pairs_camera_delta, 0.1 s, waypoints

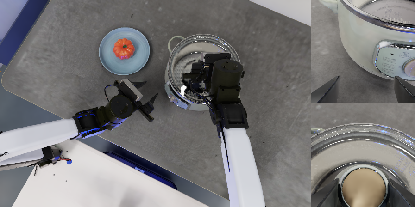R 158 -125 645, 0 -63 78, 100 -1 0, 45. L -20 -44 691, 62 -48 62, 68 72 -11, 50. Camera 796, 0 -17 -98

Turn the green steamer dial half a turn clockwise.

R: position x=+0 y=+2 z=+3 rotation rx=-0.6 ry=+0.1 rz=-0.2 grip=-45 | L: position x=+20 y=+19 z=-1 rotation rx=+6.1 ry=+7.2 rz=-2.3 grip=-1
